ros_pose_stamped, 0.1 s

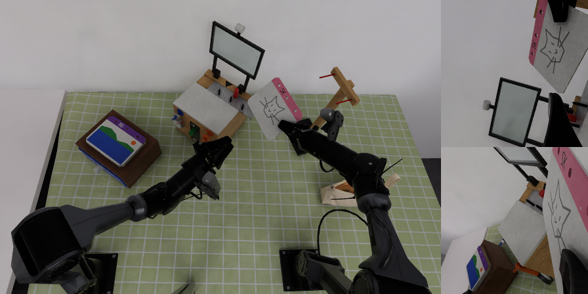R 345 -221 264, 72 60 -34, 20 -65 -73, 4. L 290 -65 254, 59 -80 15, -12 -26 -96, 23. Camera -9 4 851, 44 -8 -90, -2 -100 7
right_pose: {position: {x: 0.3447, y: -0.2215, z: 0.2639}, orientation: {x: -0.815, y: 0.081, z: -0.402, w: 0.409}}
right_gripper: {position: 0.0040}
left_pose: {position: {x: 0.2898, y: -0.0652, z: 0.2543}, orientation: {x: -0.281, y: 0.590, z: -0.744, w: 0.143}}
left_gripper: {position: 0.0234}

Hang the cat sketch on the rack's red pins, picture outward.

right_pose: {position: {x: 0.3556, y: -0.2701, z: 0.2523}, orientation: {x: -0.828, y: -0.024, z: -0.497, w: 0.257}}
right_gripper: {position: 0.0000}
left_pose: {position: {x: 0.2888, y: -0.0632, z: 0.2512}, orientation: {x: -0.287, y: 0.592, z: -0.740, w: 0.138}}
left_gripper: {position: 0.0237}
